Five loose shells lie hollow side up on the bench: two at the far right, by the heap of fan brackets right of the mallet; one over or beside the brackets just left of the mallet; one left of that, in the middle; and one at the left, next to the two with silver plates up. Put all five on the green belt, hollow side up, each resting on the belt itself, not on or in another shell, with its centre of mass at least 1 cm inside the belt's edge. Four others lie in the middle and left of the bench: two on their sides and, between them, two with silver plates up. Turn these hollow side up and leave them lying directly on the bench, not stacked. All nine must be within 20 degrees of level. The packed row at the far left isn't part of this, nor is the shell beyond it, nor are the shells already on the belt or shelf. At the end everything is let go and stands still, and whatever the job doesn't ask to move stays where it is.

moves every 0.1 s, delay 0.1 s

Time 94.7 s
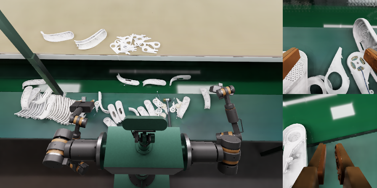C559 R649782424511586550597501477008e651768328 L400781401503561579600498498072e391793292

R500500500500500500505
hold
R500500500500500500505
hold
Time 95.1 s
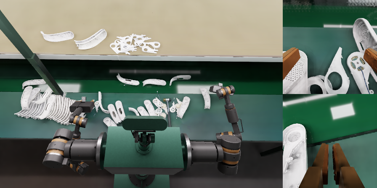C559 R649782424511586550597501477002e651768328 L400781401503561579600498498072e391793292

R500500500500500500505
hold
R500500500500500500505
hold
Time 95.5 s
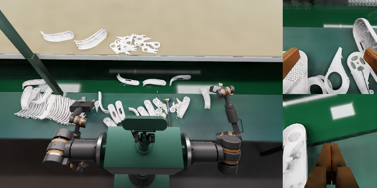C559 R649782424511586550597501477000e651768328 L400781401503561579600498498072e391793292

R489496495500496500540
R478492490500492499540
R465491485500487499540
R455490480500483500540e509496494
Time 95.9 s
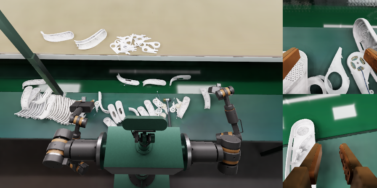C559 R643780421508586550599500485025e652768328 L400781401503561579600498498072e391793292

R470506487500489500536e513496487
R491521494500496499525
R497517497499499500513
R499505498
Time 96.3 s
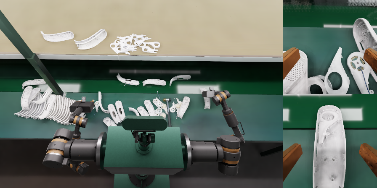C559 R631784416501587550600500499067e654769324 L400781401503561579600498498072e391793292

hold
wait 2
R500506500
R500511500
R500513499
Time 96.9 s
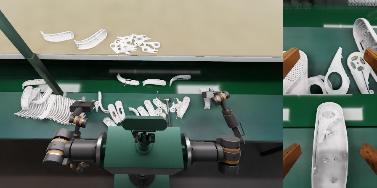C559 R632785416500586551600501498067e654769322 L400781401503561579600498498072e391793292

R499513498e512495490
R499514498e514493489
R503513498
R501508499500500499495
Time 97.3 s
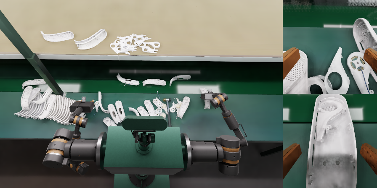C559 R631790416500586551600501499067e657768319 L400781401503561579600498498072e391793292

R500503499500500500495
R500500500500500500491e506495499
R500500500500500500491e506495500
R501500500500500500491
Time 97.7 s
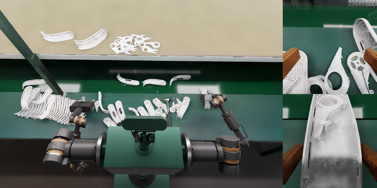C559 R631792416501586550600500499057e658768318 L400781401503561579600498498072e391793292

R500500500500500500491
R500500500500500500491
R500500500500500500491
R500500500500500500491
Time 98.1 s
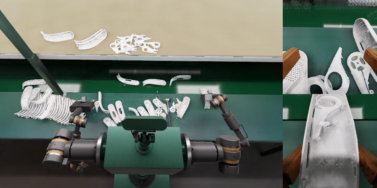C559 R631792416501586550600500499049e658768318 L400781401503561579600498498072e391793292

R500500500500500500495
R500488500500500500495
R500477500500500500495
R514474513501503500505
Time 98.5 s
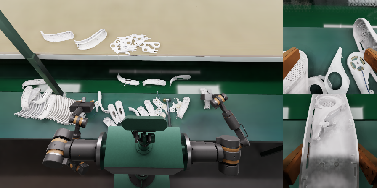C559 R631788415500587550600500499049e659766320 L400781401503561579600498498072e391793292

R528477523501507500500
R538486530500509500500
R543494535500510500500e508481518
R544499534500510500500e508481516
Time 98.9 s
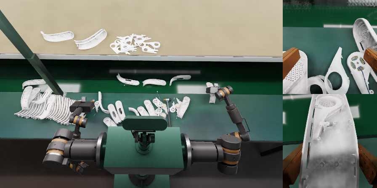C559 R646782427506586550599500487049e660760328 L400781401503561579600498498072e391793292

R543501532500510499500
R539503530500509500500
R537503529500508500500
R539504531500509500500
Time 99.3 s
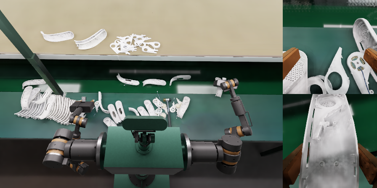C559 R664783440513587548596500473049e661754336 L400781401503561579600498498072e391793292

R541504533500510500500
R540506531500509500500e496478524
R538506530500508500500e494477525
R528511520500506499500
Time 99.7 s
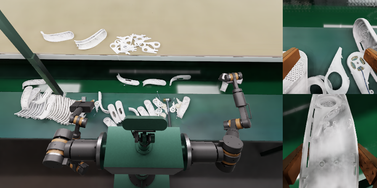C559 R679786452519586547593500462049e658748344 L400781401503561579600498498072e391793292

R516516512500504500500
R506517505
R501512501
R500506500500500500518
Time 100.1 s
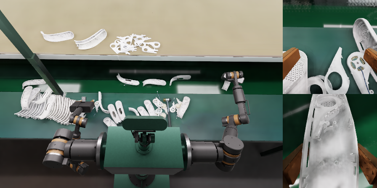C559 R685791456521586546591501458049e656745349 L400781401503561579600498498072e391793292

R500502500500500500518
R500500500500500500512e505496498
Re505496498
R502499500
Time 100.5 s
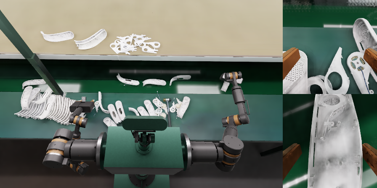C559 R684793456520587546591500459067e656745348 L400781401503561579600498498072e391793292

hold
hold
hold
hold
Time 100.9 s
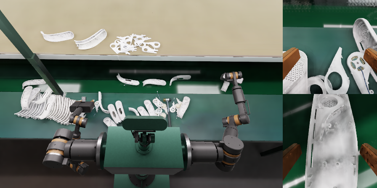C559 R684792456521587546591500458067e656745348 L400781401503561579600498498072e391793292

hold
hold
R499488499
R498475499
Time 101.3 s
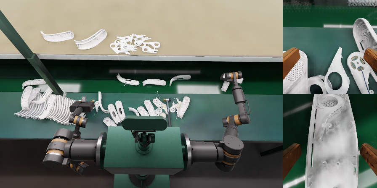C559 R684792456521587546591500458067e657745348 L400781401503561579600498498072e391793292

R481473489
R464477477
R455484471
R453488470
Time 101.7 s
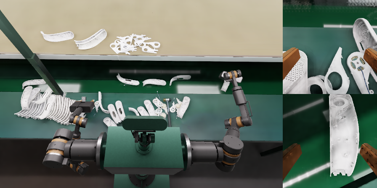C559 R674781450521586546591500458067e659746345 L400781401503561579600498498072e391793292

R455492472
R460494475501500500500
R457494473
R451495470e487518496
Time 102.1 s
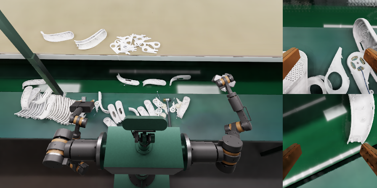C559 R656777438521586546590501457067e659752339 L400781401503561579600498498072e391793292

R447497468e482520498
R444498467
R445499466
R445501466
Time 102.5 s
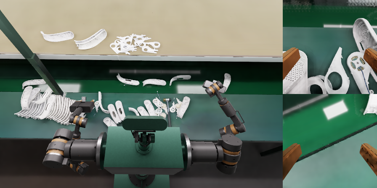C559 R631776423522586546590501457067e651760339 L400781401503561579600498498072e391793292

R444504466500500500500
R444505466e464521504
R444506466e460521503
R443508466
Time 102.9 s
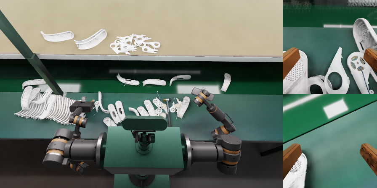C559 R611777410523586546590500456067e640766340 L400781401503561579600498498072e391793292

R445508468
R448508469
R460506475501500500500
R470504482
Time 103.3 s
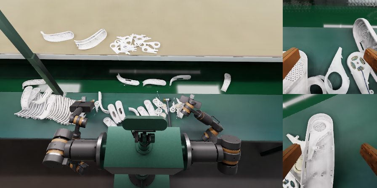C559 R590780397522586547590501456067e625772341 L400781401503561579600498498072e391793292

R485502491
R495500498
hold
hold
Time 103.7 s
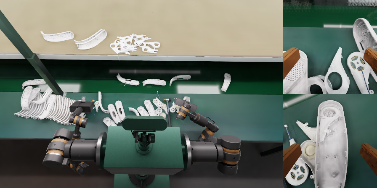C559 R584781394522586547590501456067e620774340 L400781401503561579600498498072e391793292

hold
R500506500
R500512500
R501514500499500500500
R502513500
R501513500
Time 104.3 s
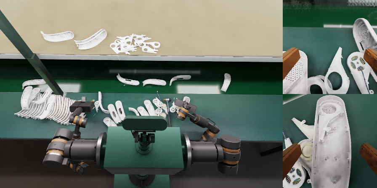C559 R584785394522586547590501456067e621775338 L400781401503561579600498498072e391793292

R501513500499500500500
R501508500499501500495
R501502500499501499495
R500500500500500500491
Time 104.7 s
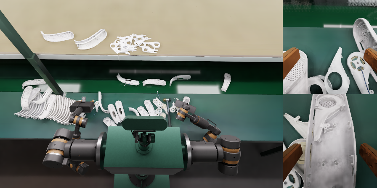C559 R585789394522586546590500455064e623776336 L400781401503561579600498498072e391793292

R500500500500500500491
R500501500500500500491
R500500500500500500491
R500500500500500500491
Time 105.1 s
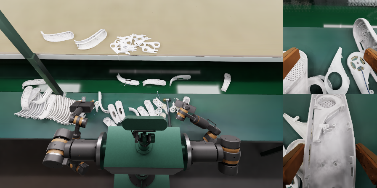C559 R585789394522586545589500455052e623776336 L400781401503561579600498498072e391793292

R500500500500500500491
R500500500500500500491
R500500500500500500495
R500488499500500500495
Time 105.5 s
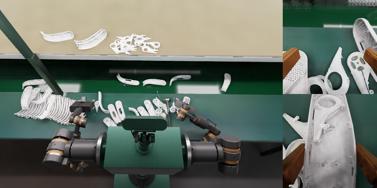C559 R585789394522586545589500455049e623776337 L400781401503561579600498498072e391793292

R500475500500500500495
R514473514501499500505
R530476526
R543484534500499500500
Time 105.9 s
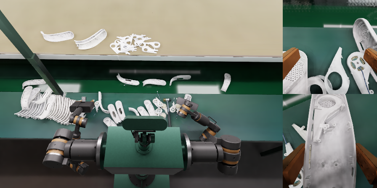C559 R588781397522586546590500456049e623773341 L400781401503561579600498498072e391793292

R546492538
R551497539500500500500
R552499539500499500500
R553500539e526489495
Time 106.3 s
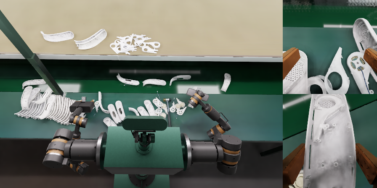C559 R610778415520587546591501459049e639765342 L400781401503561579600498498072e391793292

R553500539500499500500e521489497
R551501539
R552501540500500499500
R551501539500499499500
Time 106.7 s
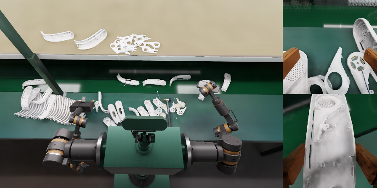C559 R629778430519586546592500461049e647761342 L400781401503561579600498498072e391793292

R550501538
R548502536500499500500
R546503534
R542507531
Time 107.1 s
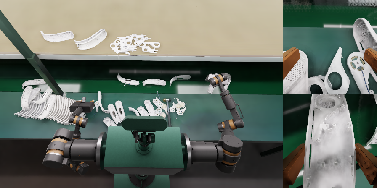C559 R652780448518586547593500464049e652753346 L400781401503561579600498498072e391793292

R539510530500499500500
R523519518
R509527506
R502524501
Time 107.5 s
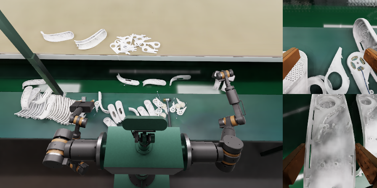C559 R663785456518586548593500464049e652749348 L400781401503561579600498498072e391793292

R501516499
R500507500500500500518
R500502500500500500518
R500500500500500500511
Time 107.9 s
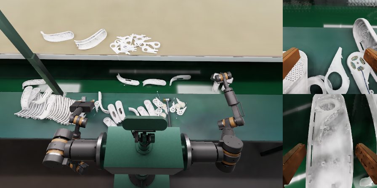C559 R663791456518586547593500464066e652751347 L400781401503561579600498498072e391793292

hold
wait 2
R499488500
R498476499
R480476490501497500500
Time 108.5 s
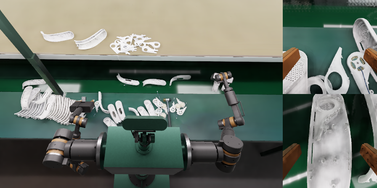C559 R662787456518586547594500465067e652751347 L400781401503561579600498498072e391793292

R462482480500495500500
R453491475500494500500
R450495474501493500500
R447498471500492500500
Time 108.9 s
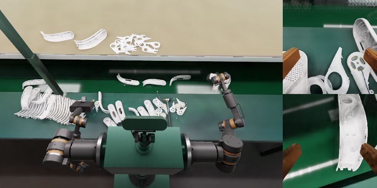C559 R644781446514586549596500472067e651754345 L400781401503561579600498498072e391793292

R445499471500492500500
R444500471500492500500
R444500470500492501500
R444500471500492501500e478518497
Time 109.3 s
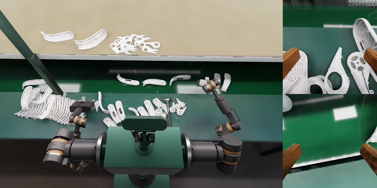C559 R621781434508586550599500484067e646761342 L400781401503561579600498498072e391793292

R444500471500493500500e474518499
R442500470500493500500
R443500470500492500500
R444500470500492501500
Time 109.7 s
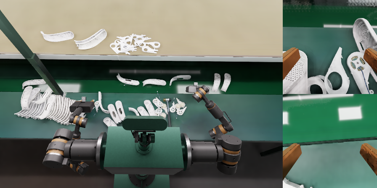C559 R600781423504586551600500493067e638766342 L400781401503561579600498498072e391793292

R444500470500492501500
R443499470500492500500
R443499471500492500500
R443499471500492500500e460510500
